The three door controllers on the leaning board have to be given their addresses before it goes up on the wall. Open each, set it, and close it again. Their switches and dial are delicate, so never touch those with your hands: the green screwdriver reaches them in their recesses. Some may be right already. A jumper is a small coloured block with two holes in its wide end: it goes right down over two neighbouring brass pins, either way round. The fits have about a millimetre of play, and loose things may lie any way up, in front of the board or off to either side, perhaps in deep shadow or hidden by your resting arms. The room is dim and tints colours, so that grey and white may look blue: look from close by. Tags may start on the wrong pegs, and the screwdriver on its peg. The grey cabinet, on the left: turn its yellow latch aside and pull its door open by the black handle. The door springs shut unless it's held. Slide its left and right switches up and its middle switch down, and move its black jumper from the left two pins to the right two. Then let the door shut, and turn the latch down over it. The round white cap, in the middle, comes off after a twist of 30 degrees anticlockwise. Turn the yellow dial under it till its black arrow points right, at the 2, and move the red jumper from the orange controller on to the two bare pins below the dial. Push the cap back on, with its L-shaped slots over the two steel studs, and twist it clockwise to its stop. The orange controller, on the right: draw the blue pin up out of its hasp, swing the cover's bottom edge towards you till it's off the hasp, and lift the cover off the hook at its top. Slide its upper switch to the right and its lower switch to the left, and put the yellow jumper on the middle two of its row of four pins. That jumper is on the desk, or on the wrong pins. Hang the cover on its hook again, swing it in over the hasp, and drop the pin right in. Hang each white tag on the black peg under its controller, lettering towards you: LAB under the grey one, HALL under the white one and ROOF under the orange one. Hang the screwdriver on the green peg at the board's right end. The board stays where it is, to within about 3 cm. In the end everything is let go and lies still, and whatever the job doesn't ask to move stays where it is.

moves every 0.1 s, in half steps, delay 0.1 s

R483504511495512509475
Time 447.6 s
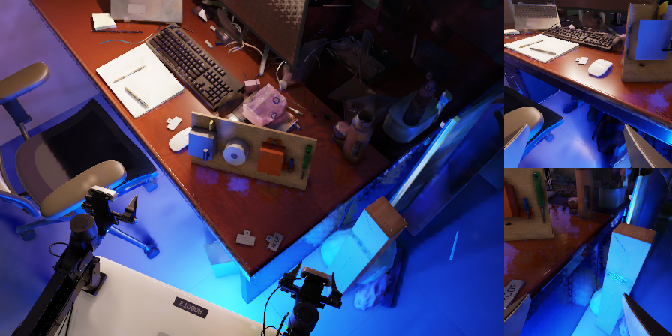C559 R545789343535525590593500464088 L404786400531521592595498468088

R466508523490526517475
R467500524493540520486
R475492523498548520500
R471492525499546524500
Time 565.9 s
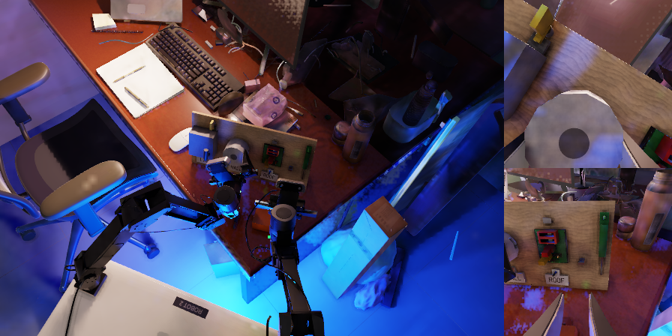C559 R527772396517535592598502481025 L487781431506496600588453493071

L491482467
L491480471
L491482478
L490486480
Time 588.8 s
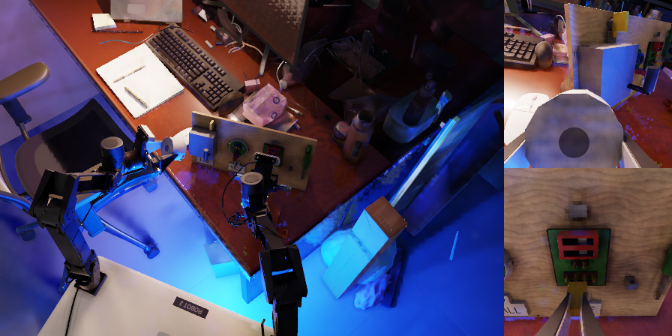C559 R514786422526541587596499472012 L437784438583524550555478419071

R502502506
R502500506
R501500508
R500502511
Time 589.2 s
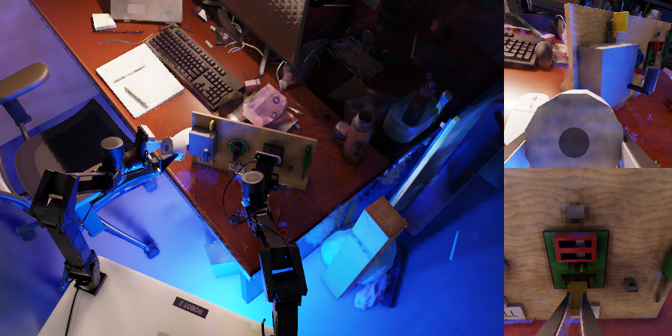C559 R514786423527541587596498472012 L437784438583524550555478419071

R501504513
R501504513
R500502506
hold
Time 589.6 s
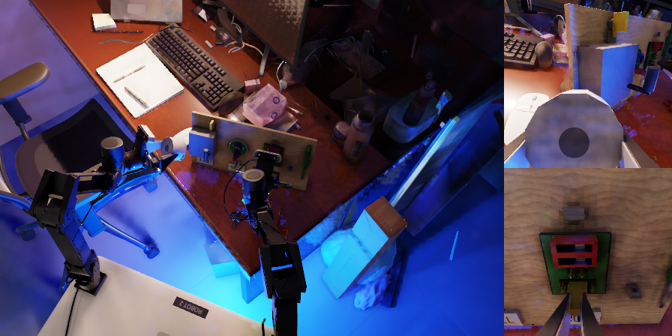C559 R515787425527541587596498471012 L437784438583524550555478419071

hold
hold
hold
R498498501500498500514
R498500501500498500512
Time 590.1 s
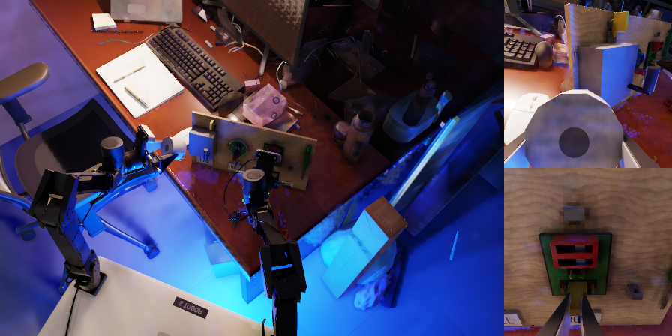C559 R515787425526541587596498472013 L437784438583524550555478419071

R498500501500500500509
hold
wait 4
R495492476497494493500
R492484454497488486500
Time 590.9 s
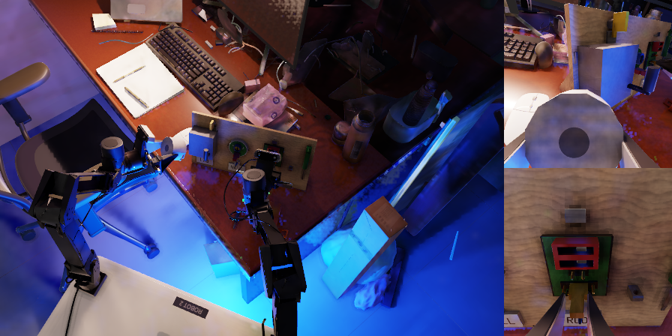C559 R515787424526542587596497473022 L437784438583524550555478419071

R496480458495478478508
R501482476493472473508
R505488485492468469505
R507490484491468467500
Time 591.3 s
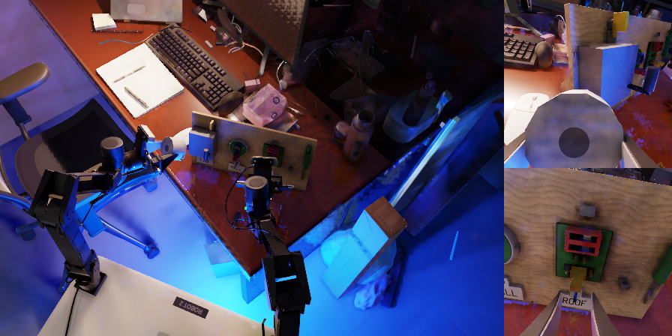C559 R515784418519541589597482487030 L437784438583524550555478419071

R505494485489468468500
R503496486489466468500
R505496487489466468500
R508496488488466466500
